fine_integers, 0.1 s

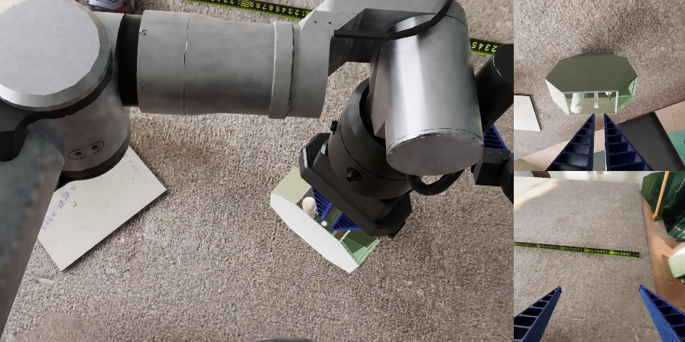R 440 -215 207, 81 13 -58, 17 -99 1, 103. L 301 -20 158, -16 8 -98, -47 -88 1, 14. Camera 143 27 860, 26 7 -96, 24 -97 0
43978,-21501,20709,-27173,-2316,-14108,10340,30053,-1997,15807,-30037,7451,2713,1374

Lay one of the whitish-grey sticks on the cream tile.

43978,-21502,20708,-27173,-2316,-14108,10340,30335,-1741,14858,-29976,7422,2608,1270
